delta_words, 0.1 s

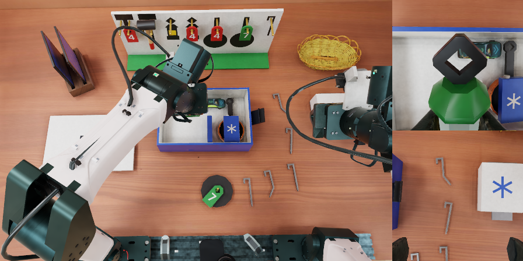R 283 579 226, -2 87 50, 100 0 4, 81. L -20 649 288, 17 93 32, 98 -18 -2, 29. Camera 795, -1 95 32, 100 1 0

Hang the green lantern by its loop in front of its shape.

R right 0 tipaway 0 close 1 L left 23 up 6 away 22 tipaway 16 ccw 2 tipleft 4 close 29
